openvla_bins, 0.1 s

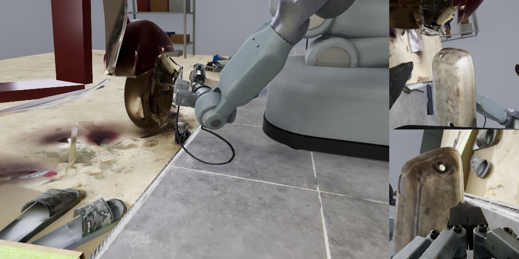R 47 -184 1134, -55 52 -66, -14 72 68, 2. L -10 -178 974, -19 -43 88, 19 -90 -40, 100. Camera 578, 1 -92 -39

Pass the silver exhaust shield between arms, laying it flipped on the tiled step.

136 132 132 142 128 126 0 127 132 121 121 127 130 255
